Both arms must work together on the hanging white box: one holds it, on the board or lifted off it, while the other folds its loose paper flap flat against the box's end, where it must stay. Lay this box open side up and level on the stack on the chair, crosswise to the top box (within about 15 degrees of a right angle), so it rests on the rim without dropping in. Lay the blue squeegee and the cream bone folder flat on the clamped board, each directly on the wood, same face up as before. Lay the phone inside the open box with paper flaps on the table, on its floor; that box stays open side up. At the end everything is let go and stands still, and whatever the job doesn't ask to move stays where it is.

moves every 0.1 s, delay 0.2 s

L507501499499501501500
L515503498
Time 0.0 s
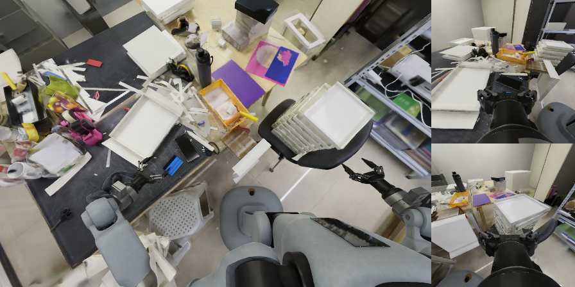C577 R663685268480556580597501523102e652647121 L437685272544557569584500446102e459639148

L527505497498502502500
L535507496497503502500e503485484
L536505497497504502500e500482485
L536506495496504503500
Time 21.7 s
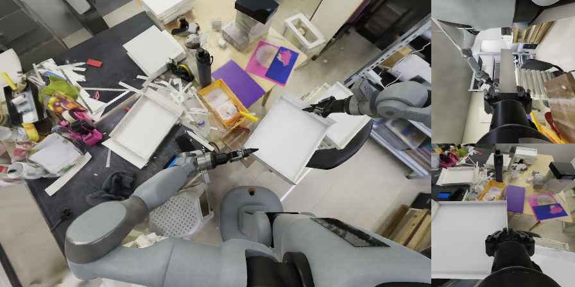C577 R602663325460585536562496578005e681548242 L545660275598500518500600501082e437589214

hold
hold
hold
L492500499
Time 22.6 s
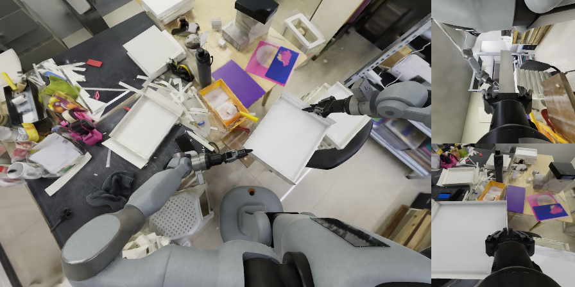C577 R601663325459584536562497578005e681548242 L536662272599503517498600498084e435593202

R513503499500506500495 L474506511495494510500e520388596
R524505495500511500495 L470513514492491514500e528380600
R533507492499515500495 L468514517491490517500e536370607
R523506493499510500495 L481506510495494511500e536376617
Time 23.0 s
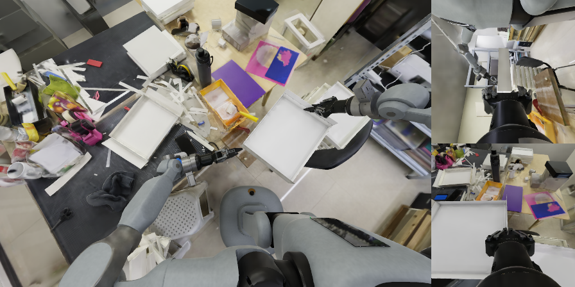C577 R606664325463584540569496572005e682547240 L526664277595514527488599493084e434597188

R523506493500511501495 L488503507496495508500e542369632
R530506494500516501495 L485508509494494510500e549358641
R526506493499512500495 L487504508496495508500e551356647
R524505493500512500495 L488504509496495509500e557346657
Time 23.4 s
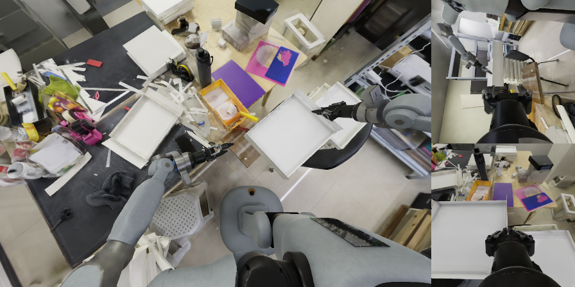C577 R618666323471584546582497557005e687548235 L516668283588532535472594482084e435593181

R531506493500516501495 L483508511494493512500e564336664
R525507492499512501495 L487504509496495509500e566334669
R525506494500512501495e514508488 L488505508496495508500e573325676
R531506494500516501495e517511486 L483508511494493511500e581316682
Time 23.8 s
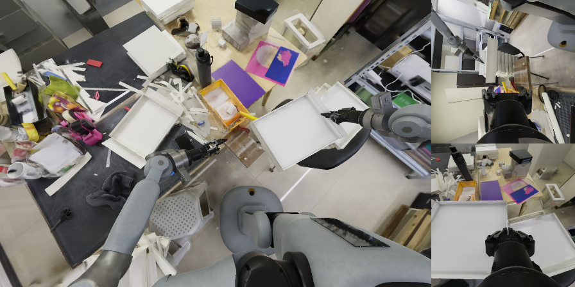C577 R628669320479585549591497542005e693549230 L510671287579546539461588474084e435592178

R525506493500513501495 L487505509496495509500e583314684
R524506494500512501495 L488504509496495508500e591306689
R531507493500515501495 L483509511494493511500e599299694
R526506494500512500495 L488505509496495509500e602297695
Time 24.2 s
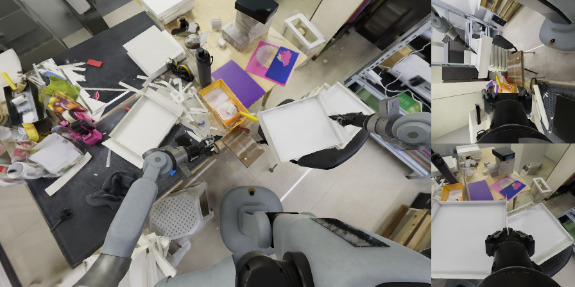C577 R639671318489584553597498524005e698553226 L503675291568560542453580463084e435592177

R525506494500513500495 L489505509495496508500e611291700
R531506494500516501495 L482509512492495510500e621285706
R526506494500512501495e511511490 L486505512494497508500e624283705
R526505494500513500495e512512490 L483506513493497508488e635279706
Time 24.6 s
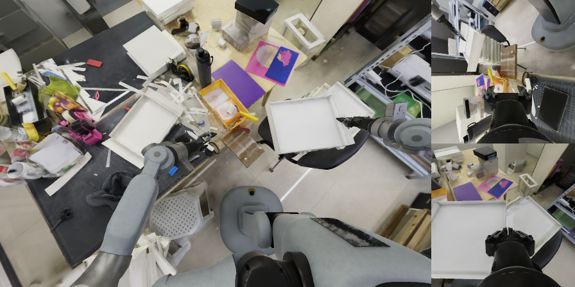C577 R651673316499584554600498504005e701555222 L496678295555573541445568452084e435593180

R531507493500516501495 L477510514490496510489e646276711
R524506494500512501495 L483506513493497508491e649274706
R526507494499513500495 L481506513492497507489e660271704
R532506494500516500495 L477510514489497509490e670270708
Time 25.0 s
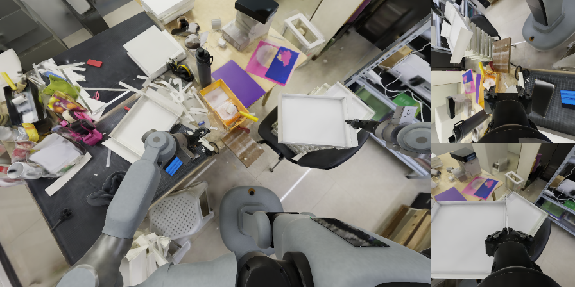C577 R662676313509584553599499486005e705560218 L489681300543583534440555442073e434595189

R527505495500513500495e507509493 L482507515493498508493e673269701
R527506494500513501495 L481507514493497508489e682268695
R532506495501516501495 L476510514489496510491e690270698
R528506496500513500495 L478508513490497509493e690270693
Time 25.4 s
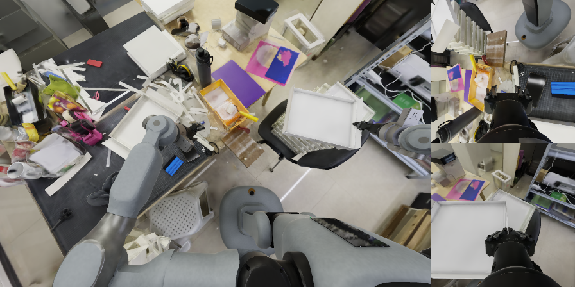C577 R672677311518584550595499467005e707563216 L482685304533591525437541434062e435595201

R528507495500513500495 L467509515488495512489e696279692
R533507494500516500495e508515493 L454509517486494516491e700294689
R528506494500513500495e509516492 L442504515487492518493e694313670
R511503499500506501495 L425493513493490519490e679344635
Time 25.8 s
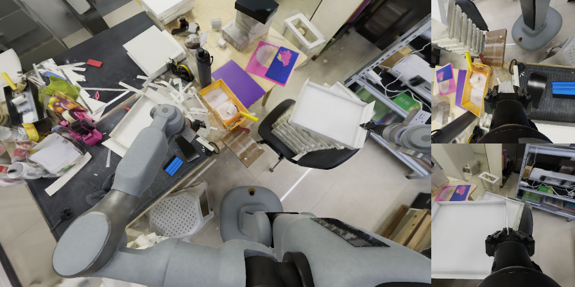C577 R686680308529584545585499447005e710567214 L491693307532594510433530432049e448576224

R502500501 L415481516499489519491e651386595
L419470521504490517494e609429554
R516503497501508500495e504509496 L433474527501492516500e563475531
R531506494501515500495e507515494 L461497517492495513500
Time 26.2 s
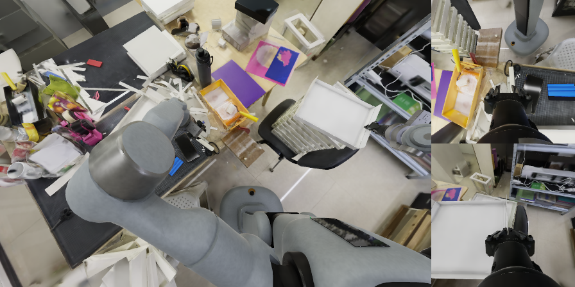C577 R687681308530585544583500444005e711570212 L476692310519598508435518426040e473552249

R527506495500513500495 L482509508492498507500
R521507497500510500495 L490503511496500505500e493512505
R520508497500510500495 L491503506497499504500e485510499
R520509496500510500495e504514498 L496503507498499502500
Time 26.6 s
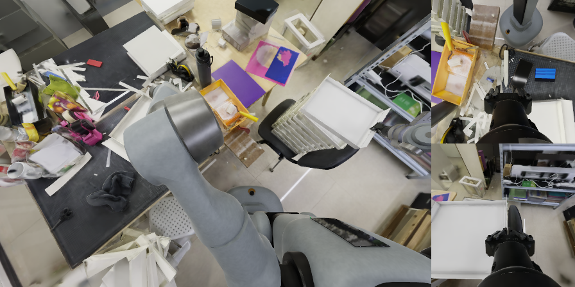C577 R697683306536585539573500431005e713574211 L464692314506600499438503422040e486550257

R512504499500505500495e505514496 L498501504
R505508500 L499500502e489503495
R503510501500501500495 Le485503492
R503511499 L502499502
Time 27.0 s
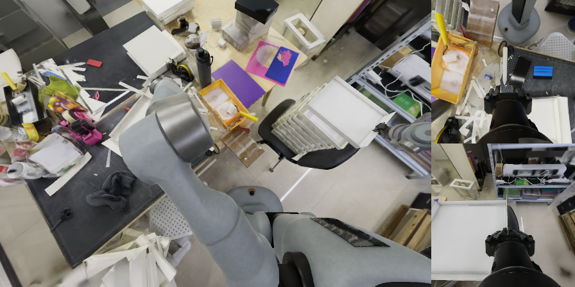C577 R702686304539585536567500426005e714577211 L463693315503600497438499421040e483552257

R502508500500501500495e501508502 L502499503
R502506501e502509501 L500499502
R502505500 Le485504492
R501505500 Le482505490
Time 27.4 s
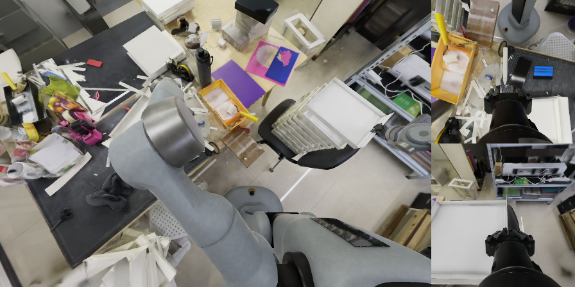C577 R703690304540585535566500425005e714579212 L463693316504600497438500421040e479553255

R500505501 L502499502
R501506501 L501499502
R500503501e501506501
Re501506500 Le487504493
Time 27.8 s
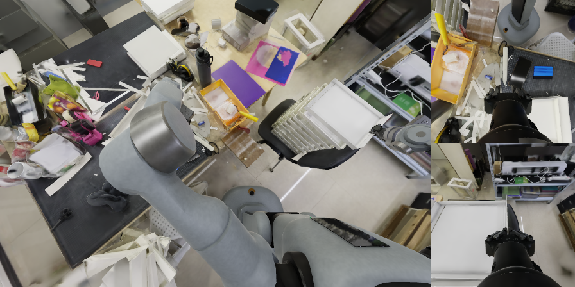C577 R703692304539585535566500425005e714581212 L463693316504600497438500421040e476554254

Le488504493
hold
hold
hold
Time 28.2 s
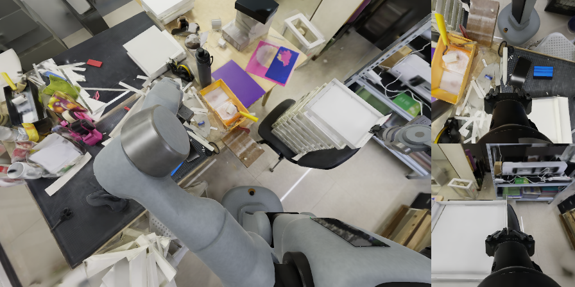C577 R703692304540585535566500425005e714582212 L463693316504600497438500421040e474555253

hold
hold
hold
hold
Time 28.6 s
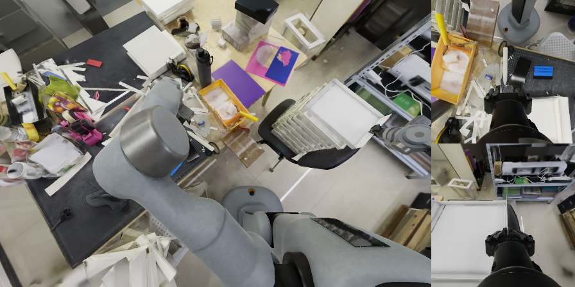C577 R703692304540585535566500425005e714582212 L463693316504600497438500421040e474555253

hold
R500500500500501500508 L501505499500500500495
L501510499500500500495
R500500500500500500514 L502523497500500499494
R500500500500500500507 L502532497e489523505
R500500500500500500513 L502536496499500500494e488527505
